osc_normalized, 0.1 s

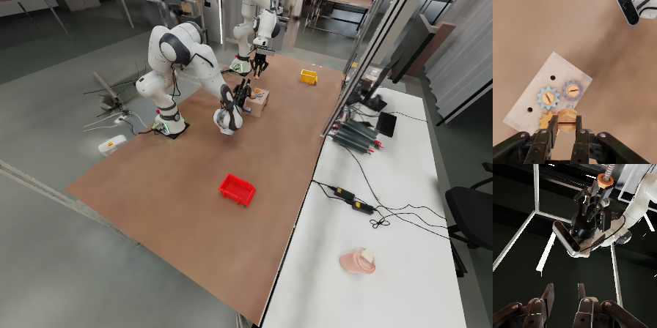R 395 -207 337, -4 77 63, -95 16 -25, 34. L 369 13 280, 1 -29 -96, -75 -63 19, 26. Camera 853 -1147 882, -23 55 -80, 88 46 6

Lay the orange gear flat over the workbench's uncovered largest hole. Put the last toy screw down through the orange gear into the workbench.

[0.002, 0.000, -0.001, 0.000, 0.000, 0.000, 0.20, -0.002, 0.050, -0.054, 0.072, 0.008, 0.002, 0.99]
